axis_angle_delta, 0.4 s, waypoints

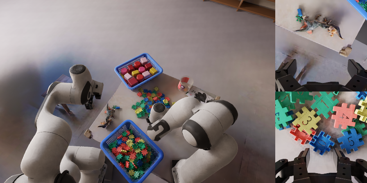R 287 -95 25, -1 0 -100, -55 -84 0, 40. L 333 306 309, 2 2 -100, -100 4 -2, 85. Camera -119 24 1217, 51 1 -86, 4 -100 1

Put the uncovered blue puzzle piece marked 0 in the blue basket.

right position: -0.3 0.1 -0.1; rotation: 0.51 -0.85 0.16 0.2; gripper: 4.1
